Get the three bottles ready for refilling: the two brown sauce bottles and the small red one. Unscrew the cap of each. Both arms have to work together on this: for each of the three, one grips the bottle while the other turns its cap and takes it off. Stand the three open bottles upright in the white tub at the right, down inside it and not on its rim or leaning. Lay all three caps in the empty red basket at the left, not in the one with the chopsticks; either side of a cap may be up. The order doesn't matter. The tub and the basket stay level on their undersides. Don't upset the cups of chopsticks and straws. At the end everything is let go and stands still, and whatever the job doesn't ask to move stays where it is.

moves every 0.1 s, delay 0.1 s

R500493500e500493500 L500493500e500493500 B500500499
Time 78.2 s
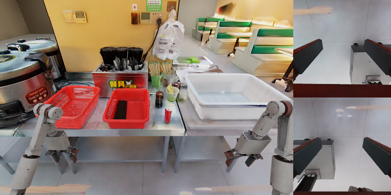C533 R598648337500600503600500501078e610640291 L401665351501600497600499497079e394643291 E500534

R501487500e501487499 L503486500e501486500
R501484499e501483499 L503482500e501483500
R501483499e500483499 L501482500e501482500
R501484501e499481496 L501483501e502480497
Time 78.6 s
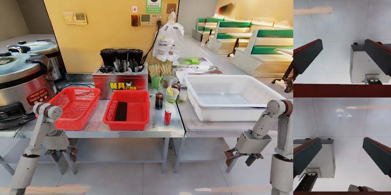C533 R599645337500600502600500501078e611638293 L403662353501600496600499497079e395641293 E500534

R500483500e500480496 L502481500e501479497
R500483499e501482498 L502482499e501481499
R501483499e500483499 L501482499e501482499
R501483500e500483499 L502482500e501482500
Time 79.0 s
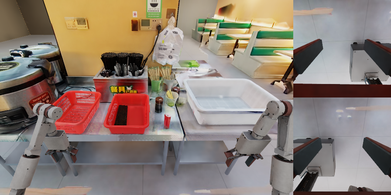C532 R599643340501600502600499501078e612636295 L403660353501600497600499497079e395638293 E500534

R500483500e501483499 L502482500e501482500
R500483500e501483499 L502482500e501483500
R501483500e500483499 L502482500e501483500
R501484500e500482495 L502483501e501481497
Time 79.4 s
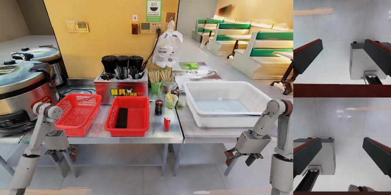C534 R598648339500600502600500502078e611641295 L401665350501600496600499498079e394643291 E500534

R500482499e500480496 L502482500e501479497
R501483499e500482498 L502482499e501481499
R501483500e500483499 L501482499e501482500
R500483500e500483499 L501482500e501482500
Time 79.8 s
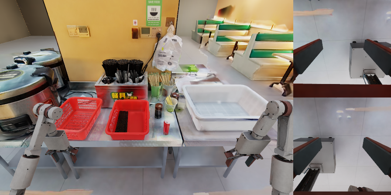C533 R600648335501600502600499502078e612641290 L403665347501600497600499498079e396643287 E500534

R500483500e501483499 L502482500e501482500
R501483500e501483499 L502482500e501483500
R501483499e500483499 L502482500e501483500
R500484500e500482495 L502483501e501481497
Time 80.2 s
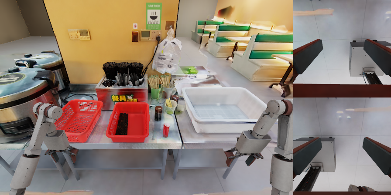C534 R597643337500600502600499502078e610637293 L400661349501600496600499498079e393639290 E500534

R500483500e500480496 L502482500e501479497
R501483500e500482498 L502482500e501481499
R501483499e500483499 L502482500e501482500
R501483499e500483499 L502482499e501483500
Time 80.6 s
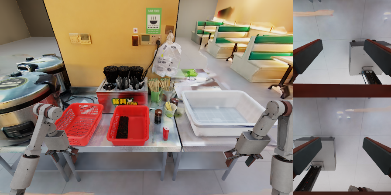C534 R600643339501600502600499502078e612636294 L403660353501600497600498498079e396638293 E500534

R500483500e501483499 L501482500e501483500
R500483500e501483499 L501482500e501482500
R501484501e500482495 L502482501e501480497
R501483500e500480495 L502481500e501479497
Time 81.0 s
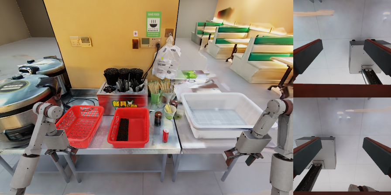C533 R600645332500600503600500501078e613639288 L404662347501600496600499497079e396642288 E500534

R500489499e500488497 L502488499e501487498
R500496499e500495499 L502495499e501496499
Re500499499 L502499500e501499500
Re500499499 Le501499499
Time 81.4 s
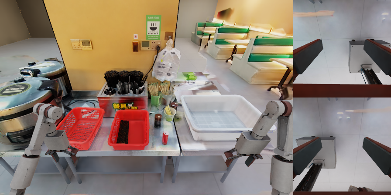C532 R599648339500600503600500504078e610641294 L402665348501600497600498500079e395643288 E500534

Re500499499 Le501499499
Re500499499 Le501499499
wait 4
R479499510501510505500 L506501499500509500487
R458498519502520510500 L511501498501518500487
R445498523502524513500 L512501497501520500491
R440498526502526514500 L511502497500520500500
R438498526502526514500 L511502497500519500500
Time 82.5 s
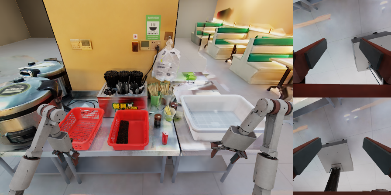C532 R581648347487599507595514472078e593641295 L407665347501600497597498474066e393643288 E500534

R438497526502527514500 L512501498501519500500
R438497526503526514500 L512501498501520500500
R438498525503526514500 L512502497500520500500
R438499523500526515500e458495483 L512502497500519500500e499499500
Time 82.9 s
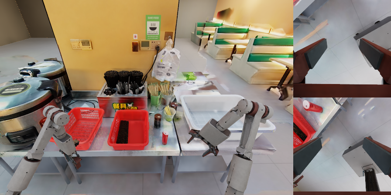C532 R555646359473594521569534437078e568639291 L412666347500600497584498446066e390643287 E500534

R437499521497524516500e467495484 L512501498501519500500e499499500
R438501518493522517500 L512501498501520500500
R436502515489521520500 L512502497501520500500
R435502513487521521500e481492493 L512501497500520500500
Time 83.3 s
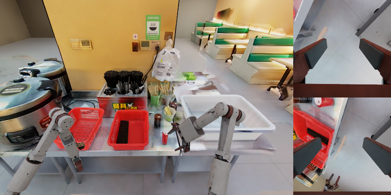C532 R528647368459587527530541414078e551636284 L417667346500600498564499423066e388642288 E500534

R435502513486520521500e500502496 L511501497500520501500
R439504514487520520500 L511501498501519500500
R439505514487520521500 L512502498501519500500
R444504511487517519500e503506493 L511502498501519500500
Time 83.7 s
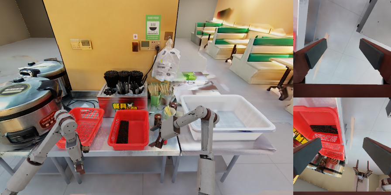C532 R500647375441576527487524404078e546635281 L423668345499600499537499407066e385641289 E500534

R452504510489515516500e505506494 L511501497500519500500
R464504508492512512500 L510501498500516500500e500497503
R472504505493509509500 L509501499501514500500e501498502
R484501502497505505500e504503499 L505500499501508500500
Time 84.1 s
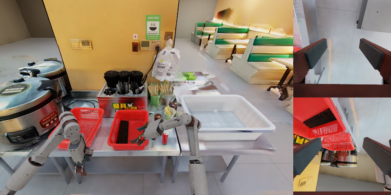C532 R480649379431565530463503407078e546637278 L427669344500600499511499401066e383639290 E500534

R497501499e506503501
hold
hold
hold
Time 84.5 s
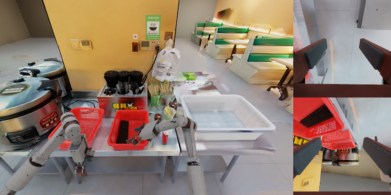C532 R477649378429564530461500408078e547638278 L428669343500600500507500400066e383639291 E500534

B504497497
B507493494
B511490492
B514488492
B515487491
B515487491
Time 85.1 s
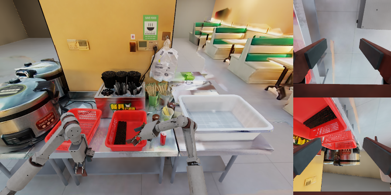C534 R479648378431564533457500410078e544637275 L429669346500600500502500400066e381639295 E500534

B515486491
B515486490
B515486490
B515486490
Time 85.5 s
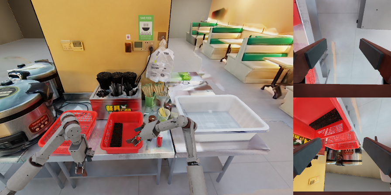C533 R479648380430564532459500409078e546636277 L429668347500600500504500400066e383638295 E500534

B515487490
B515487491
B515487491
B515487490
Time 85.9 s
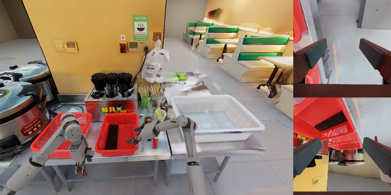C533 R474646379430564532459500409078e542635277 L425667345500600500504500400066e379636293 E500534

B515486490
B514486490
B514486491
B515487491
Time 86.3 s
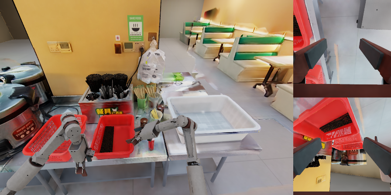C534 R477648378429564531460500408078e546637277 L428669344500600500506500400066e382638291 E500534

B515487490
B515487490
B515487490
B515487490
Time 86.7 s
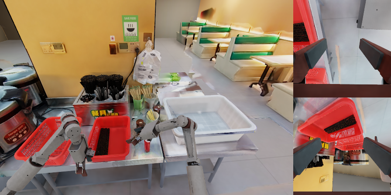C534 R478649380430564533458500409078e545638277 L428670347500600500503500400066e381639295 E500534

B515487491
B515487491
B515486491
B515486491
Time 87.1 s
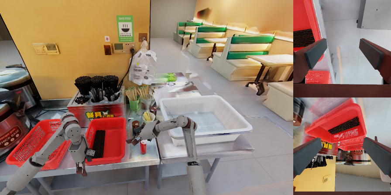C533 R476648379430564532459500409078e544636276 L427668345500600500504500400066e380638293 E500534

B515486490
B515487490
B515487490
B515487490
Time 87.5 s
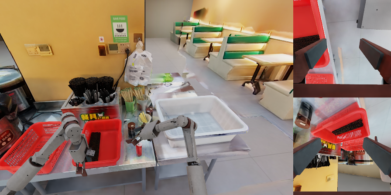C533 R478650381430564532459500409078e545639278 L428671347500600500504500400066e382640295 E500534

B515487491
B515487491
B515487491
B515487490
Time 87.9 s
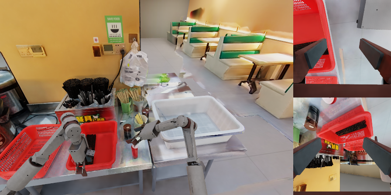C534 R479649378430564532459500409078e547638276 L430670345500600500504500400066e383639293 E500534

B515486490
B515486490
B515486490
B515487491
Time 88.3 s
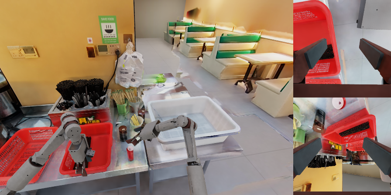C533 R479647379430564532458500409078e546636276 L430667346500600500503500400066e383637294 E500534

B515487491
B515487491
B515487490
B515487490
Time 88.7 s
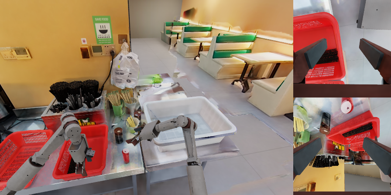C533 R477650381430564532459500409078e544639278 L427671347500600500504500400066e380640296 E500534

B515487490
B515487490
B515487491
B515487491
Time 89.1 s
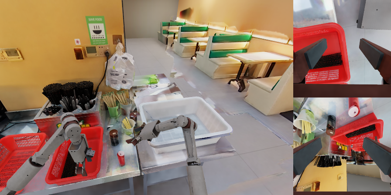C534 R479650377430564532459500409078e546638274 L429670343500600500504500400066e383640291 E500534

B515487491
B515487490
B515487490
B515487490
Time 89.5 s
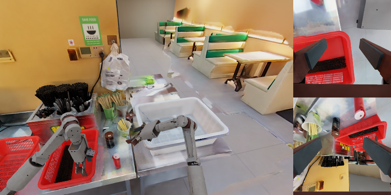C533 R475644378430564531459500409078e543633276 L426665344500600500504500400066e379635292 E500534

B515487490
B515487491
B515486491
B515486491
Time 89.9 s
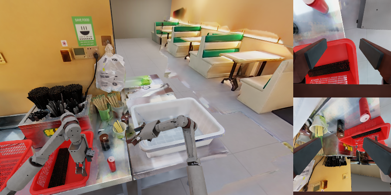C533 R479648380430564532459500409078e547636278 L429668346500600500504500400066e383638294 E500534

B515486490
B515487490
B515487490
B515487490
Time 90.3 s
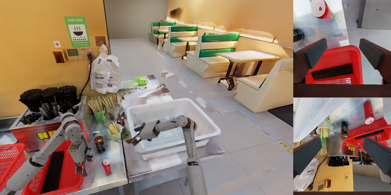C533 R480647377430564532459500409078e548636275 L431667344500600500504500400066e385637292 E500534

B515487491
B515487491
B515487491
B515487490
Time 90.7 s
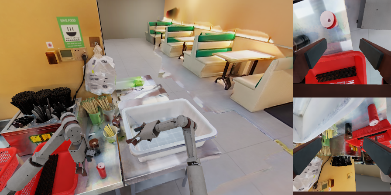C534 R484652377430564532458500409078e550641274 L434673344500600500503500400066e387643292 E500534

B515487490
B515487490
B515487490
B515487491
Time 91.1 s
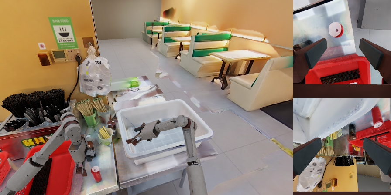C533 R480647384430564531460500409078e548636282 L431668350500600500505500400066e384637298 E500534

B511490493
B508494496
B504497498
hold
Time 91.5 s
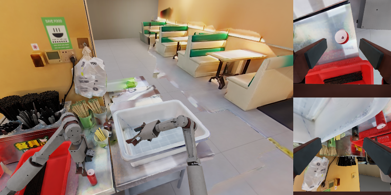C534 R477651378430564533458500409078e543640275 L427671345500600500503500400066e380641294 E501535

hold
E629567
E629567
E582523
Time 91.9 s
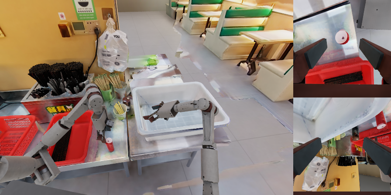C541 R502648386436564542445500417078e552636274 L448668361500600500488500401066e393638317 E511543

E521501
hold
hold
L501512500
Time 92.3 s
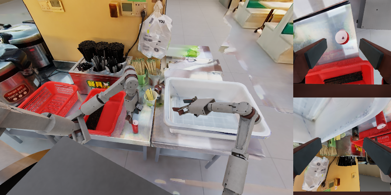C547 R544643373451564559423500436078e561632251 L485664364500600500460500408066e420634337 E526547

L501523501
L499523500
L499520499
L500516499
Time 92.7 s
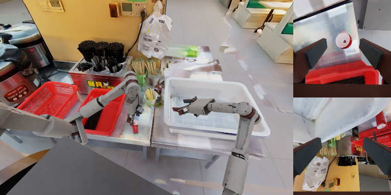C547 R544643373451564559423500436078e561632251 L486671365501600501460501408066e418635335 E526547

L500512500
L499505500500500501460
L499500500500500501460
L500500500500500500460
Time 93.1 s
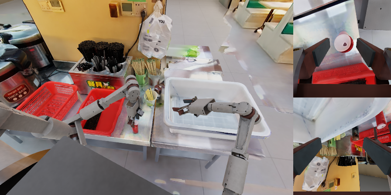C547 R544643373451564559423500436078e561632251 L486675364500600501460501408048e416636334 E526547

L500500500500500500461
L500500500499500500461
L500500500499500500461
hold
